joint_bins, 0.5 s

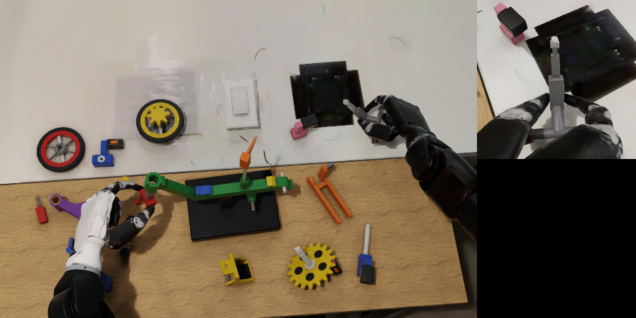R joints -60 -44 79 38 38 12 -9, 607 -286 38, 33 61 -73, 87 -48 -1, 13, tips 15 91 168, 13 124 187, 6 91 124, -8 97 116, -31 110 118. L joints -20 -4 20 -26 54 21 -56, 454 140 137, 37 -83 -42, 93 37 9, 31, tips -12 94 163, -12 149 170, -3 110 116, 11 112 111, 35 114 109. Camera 139 15 1118, 35 -4 -94, -12 -99 0

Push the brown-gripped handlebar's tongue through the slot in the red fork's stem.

128 128 128 128 128 128 128 0 128 128 128 128 128 128 128 128 128 128 128 128 128 128 128 122 119 140 126 137 119 116 0 128 128 128 128 128 128 128 128 128 128 128 128 128 128 128
